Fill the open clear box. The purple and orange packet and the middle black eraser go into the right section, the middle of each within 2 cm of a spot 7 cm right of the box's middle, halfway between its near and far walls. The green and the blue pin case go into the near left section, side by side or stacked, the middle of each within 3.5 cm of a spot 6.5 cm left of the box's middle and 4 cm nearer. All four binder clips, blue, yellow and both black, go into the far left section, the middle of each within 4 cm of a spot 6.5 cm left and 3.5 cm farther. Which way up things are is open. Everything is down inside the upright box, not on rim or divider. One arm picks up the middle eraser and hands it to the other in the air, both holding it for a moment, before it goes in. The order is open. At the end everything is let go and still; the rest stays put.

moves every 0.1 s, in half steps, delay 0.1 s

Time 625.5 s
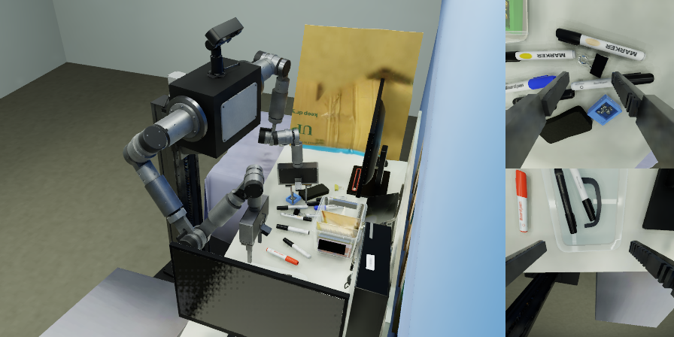C534 R499776540501600499466500406091e455749529 L546803639509600499401509506047e525761697 E500543

hold
hold
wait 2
L501516502e504500514
L502546503e509502534
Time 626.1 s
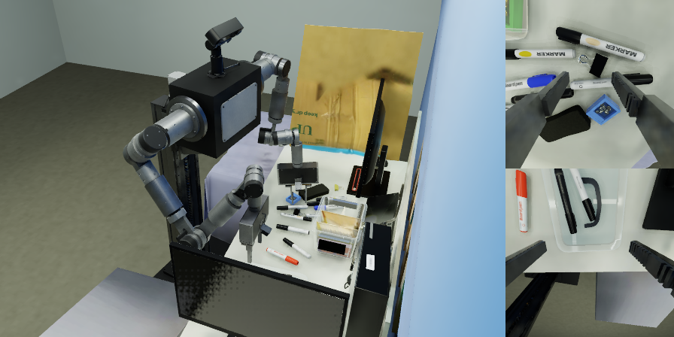C534 R499776540501600499466500406091e455749529 L546803639509600500401509505047e525761698 E500543

L501552506e509502537
L500526504e503500520
L501504502
hold
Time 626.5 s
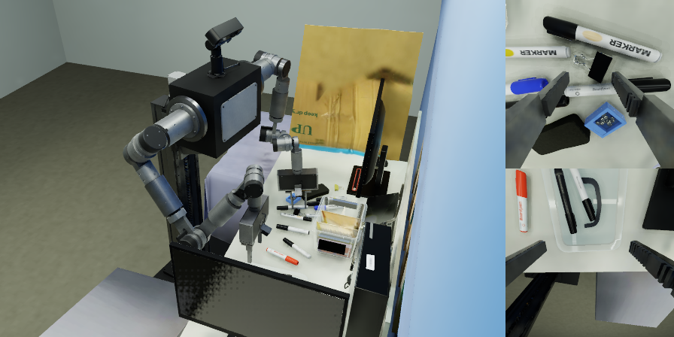C534 R499776540501600499466500406091e455749529 L546811640509600501401509505047e526761702 E500543

hold
hold
L498500497500500500510
L497502495500500500509
L501506497
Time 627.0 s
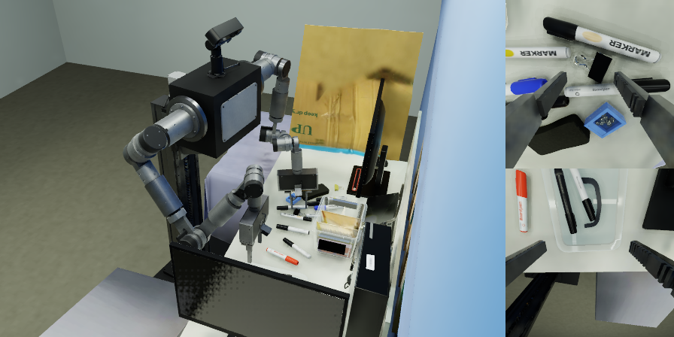C534 R499776540501600499466500406091e455749529 L546811640509600501401509505055e526761702 E500543

L502508499e474502500
L500508500e468502498
L498508501
L500508500
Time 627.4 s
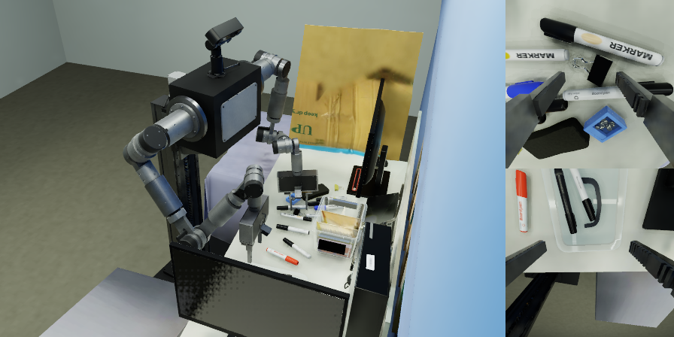C534 R499776540501600499466500406091e455749529 L546812640509600500401509505057e523761701 E500543

L500508500
L500508500e482500502
L501506502e478500499
L500506500
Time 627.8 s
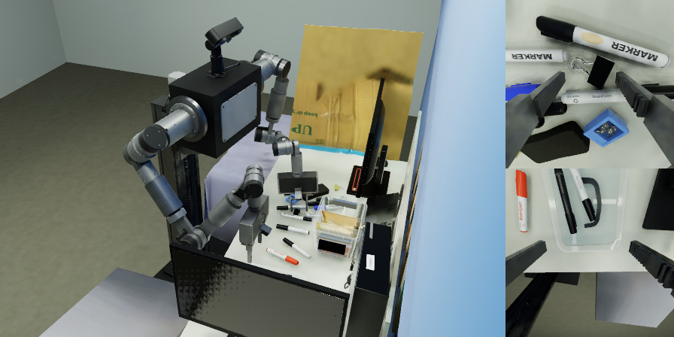C534 R499776540501600499466500406091e455749529 L546814640509600500401509505057e521761702 E500543

L500506500
L500506500
L500508500
L500506500e484500501
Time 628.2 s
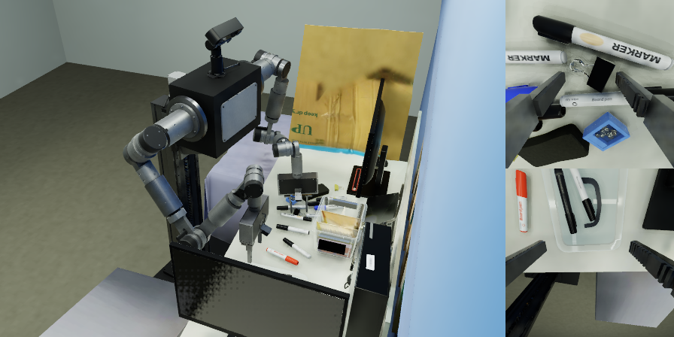C534 R499776540501600499466500406091e455749529 L546815639509600500401509505057e520762702 E500543

L501504502e481500500
L499504498498516501494
L500504496500532500494
L502502499500520500460
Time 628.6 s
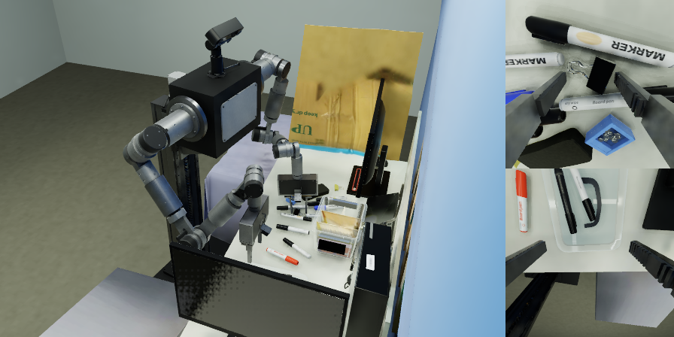C534 R499776540501600499466500406091e455749529 L546817639509600499401509513053e519762702 E500543

L501500502500506500460
L501500502500500500460
L498500501500500500460
L500500500500500500460
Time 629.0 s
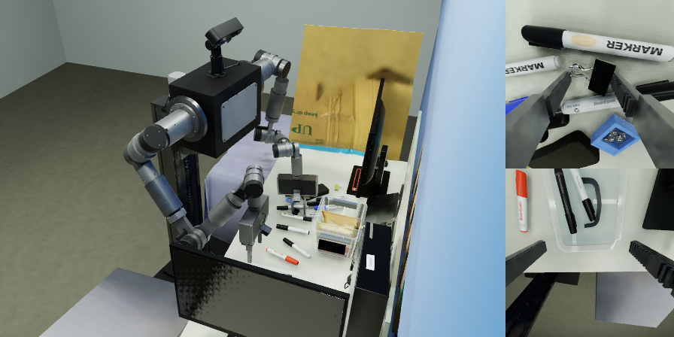C534 R499776540501600499466500406091e455749529 L546817639508600499402508519043e521762703 E500543

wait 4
L501488497500498500490e504498495
L505460492498492501490e517496478
L510426486499486503490e531494459
L512400485499484503490e544488442
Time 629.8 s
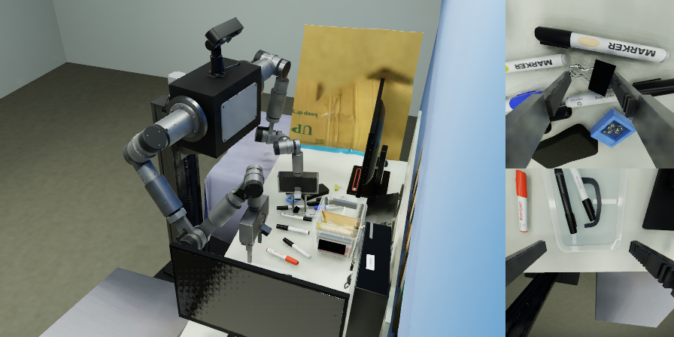C534 R499776540501600499466500406091e455749529 L547811639508600499401508514043e523761700 E500543

L514388492498486501490e549484439
L513388502498488501490e549478439
L512398509499492498490e545476444
L513422513501494497490e535478454
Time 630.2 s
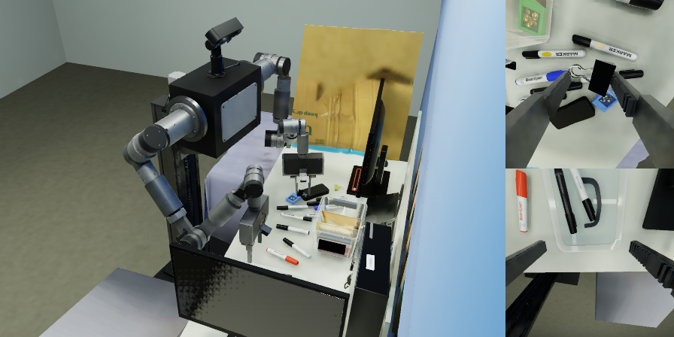C534 R499776540501600499466500406091e455749529 L549788638506600499400506504043e532758688 E500543

L508452509e521486470
L504482502e507494489
L502496499
hold
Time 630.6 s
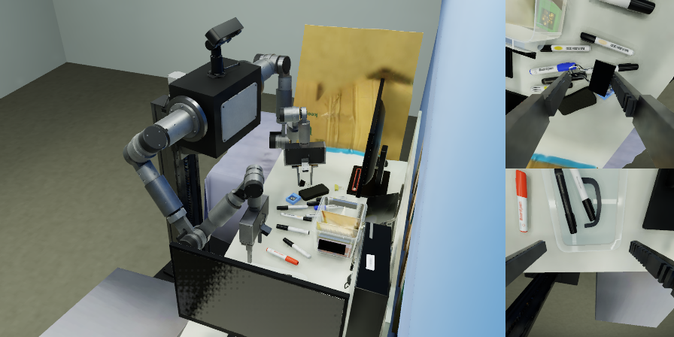C534 R499776540501600499466500406091e455749529 L550780640507600500400507502043e537755683 E500543

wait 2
L507500496501496497490e503498498
L526500481501482497490e511492488
L552502466500462496490e523484476
L573502455499448494490e532476468
